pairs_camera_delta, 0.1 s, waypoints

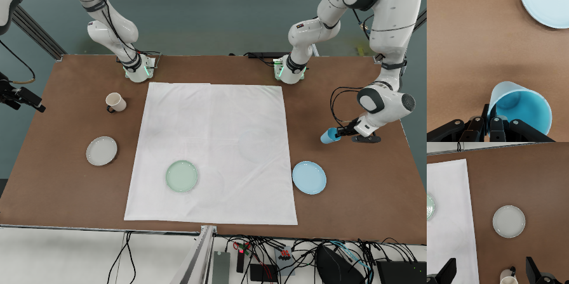R -623 -112 623, 0 43 90, -99 -11 5, 89. L 694 -37 1012, -12 33 94, -99 -6 -11, 6. Camera 1068, -2 -33 -94

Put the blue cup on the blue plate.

L: position x=-1 y=-9 z=-4 rotation rx=+0.0 ry=+0.3 rz=-1.0 grip=-6
